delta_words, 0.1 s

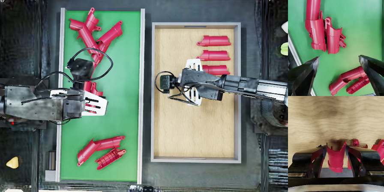R 179 846 67, 33 94 0, 1 -1 100, 37. L -186 704 6, 4 99 11, 98 -2 -20, 64. Camera 885, -3 100 3, 100 3 0

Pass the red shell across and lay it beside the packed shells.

R right 10 down 4 near 1 tipright 2 close 37 L tipaway 0 open 1
